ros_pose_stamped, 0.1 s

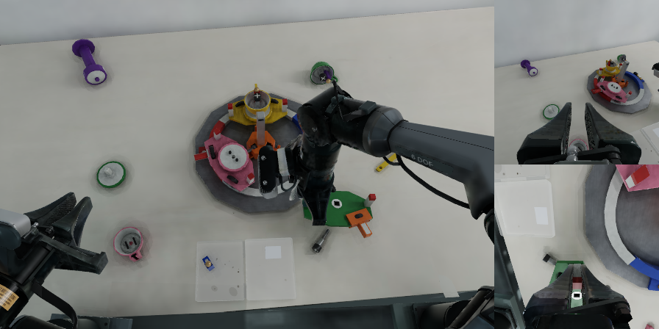R 224 -96 80, -16 2 -99, 99 -2 -16, 10. L 174 247 238, 87 -27 -41, -31 -95 -2, 20. Camera 2 0 695, 43 2 -90, -4 -100 -4
right_pose: {position: {x: 0.2239, y: -0.0961, z: 0.0799}, orientation: {x: -0.714, y: -0.696, z: 0.049, w: 0.061}}
right_gripper: {position: 0.0100}
left_pose: {position: {x: 0.1740, y: 0.2468, z: 0.2380}, orientation: {x: 0.829, y: -0.136, z: 0.537, w: 0.077}}
left_gripper: {position: 0.0201}

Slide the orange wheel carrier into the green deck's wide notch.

right_pose: {position: {x: 0.2341, y: -0.0925, z: 0.0810}, orientation: {x: -0.642, y: -0.764, z: 0.045, w: 0.029}}
right_gripper: {position: 0.0000}
left_pose: {position: {x: 0.1739, y: 0.2469, z: 0.2383}, orientation: {x: 0.828, y: -0.136, z: 0.538, w: 0.077}}
